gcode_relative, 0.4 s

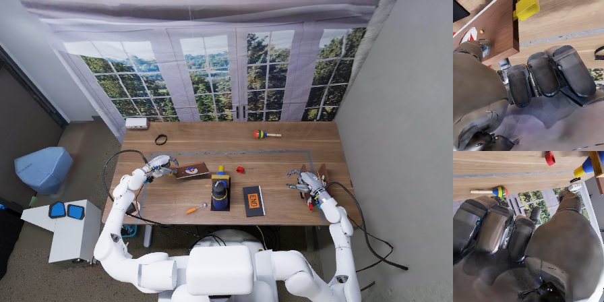R 441 -354 218, 28 72 -63, -96 27 -10, 38, tips -47 -144 227, -43 -191 227, -17 -149 123, 4 -150 118, 19 -160 112. L 585 234 164, -6 -53 -84, 100 2 -8, 9, tips -63 151 220, -64 169 221, -35 144 125, -13 145 122, 3 153 113. Camera -113 -18 1442, 53 -2 -85, -7 -100 -2

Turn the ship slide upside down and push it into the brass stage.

T1 G91 G1 X-7.3 Y-14.5 Z-2.3 A-6.0 B-2.0 C2.9 S40.0
T2 G91 G1 X-31.8 Y-14.2 Z-29.7 A5.5 B-5.1 C-4.5 S0.0
